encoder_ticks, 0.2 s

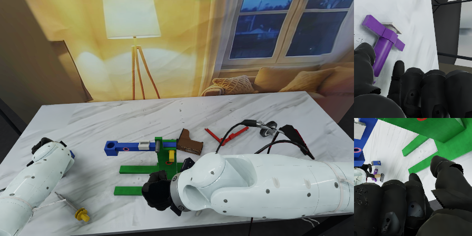R joints -30 -50 1 -123 -100 -38 17, 340 41 187, 49 -6 -87, 8 -99 12, 27, tips 14 -126 203, 26 -148 199, -1 -111 118, 8 -116 107, 22 -114 97. L joints 60 -59 -64 -48 112 1 -35, 533 539 36, -21 49 -85, 87 48 6, 38, tips -19 131 201, -8 169 194, -10 125 107, -2 127 93, 8 125 80. Camera 77 -4 704, 72 -1 -70, -4 -100 -2
1707,1482,2054,647,911,1618,2243,27,14,-126,203,26,-148,199,-1,-111,118,8,-116,107,22,-114,97,2727,1376,1315,1504,3325,2062,1655,38,-19,131,201,-8,169,194,-10,125,107,-2,127,93,8,125,80

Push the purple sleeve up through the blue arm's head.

1708,1482,2053,647,912,1619,2243,29,14,-126,203,26,-147,199,-1,-111,118,8,-116,107,22,-114,97,2717,1368,1319,1551,3328,2076,1685,37,-19,131,201,-8,170,194,-10,125,107,-2,127,93,8,125,80
